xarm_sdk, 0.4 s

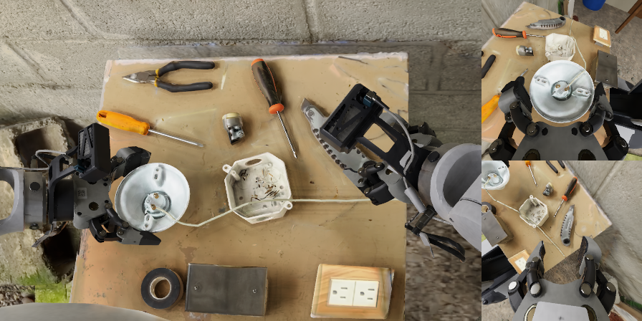R 370 -163 143, 40 58 -71, 82 -57 0, 67. L 315 124 77, 18 -87 -46, -94 -29 18, 115. Camera 106 -192 956, 29 22 -93, 9 -98 -20
right.set_servo_cartesian([369.5, -163.1, 143.4, 180.0, -44.9, 55.2])
right.set_gripper_position(473)
left.set_servo_cartesian([314.7, 124.5, 77.1, 158.8, -60.3, -54.4])
left.set_gripper_position(808)

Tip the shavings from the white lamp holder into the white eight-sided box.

right.set_servo_cartesian([369.5, -163.1, 143.3, 179.9, -44.8, 55.2])
right.set_gripper_position(477)
left.set_servo_cartesian([320.9, 135.3, 53.0, 174.4, -65.3, -71.6])
left.set_gripper_position(766)
